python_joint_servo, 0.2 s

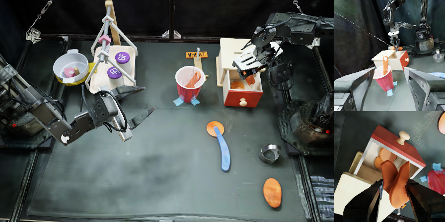R joints -28 -20 38 -2 68 -147, 127 -251 147, 6 2 -100, -50 87 -1, 30. L joints -34 0 45 -73 -73 62, -33 61 228, 52 -85 -3, -81 -48 -33, 54. Camera -427 -3 812, 52 1 -85, 3 -100 0
right.servo_j([-0.493, -0.356, 0.665, -0.036, 1.195, -2.560])
right.gripper.move(0.030)
left.servo_j([-0.597, 0.004, 0.782, -1.282, -1.277, 1.083])
left.gripper.move(0.054)

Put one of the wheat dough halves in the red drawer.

right.servo_j([-0.530, -0.349, 0.660, -0.039, 1.178, -2.570])
right.gripper.move(0.000)
